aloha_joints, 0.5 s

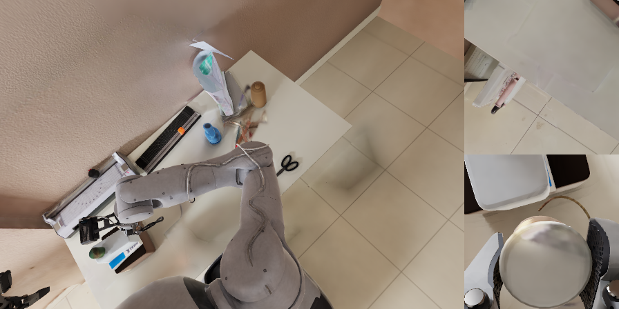R joints -32 -55 30 -118 -29 3 72, 365 22 200, 22 56 -79, 93 -38 -1, 44. L joints 32 -3 -36 -111 7 -33 -48, 406 308 254, 35 -47 -81, -82 -57 -3, 120. Camera 42 -299 903, 33 -11 -94, -66 -73 -15
[0.551, -0.052, -0.628, -1.937, 0.123, -0.572, -0.834, 1.00, -0.555, -0.960, 0.519, -2.053, -0.505, 0.045, 1.249, 0.37]

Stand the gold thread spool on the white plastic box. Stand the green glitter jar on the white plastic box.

[0.551, -0.051, -0.629, -1.934, 0.122, -0.573, -0.835, 1.00, -0.454, -1.196, 0.379, -1.901, -0.553, 0.133, 1.228, 0.00]
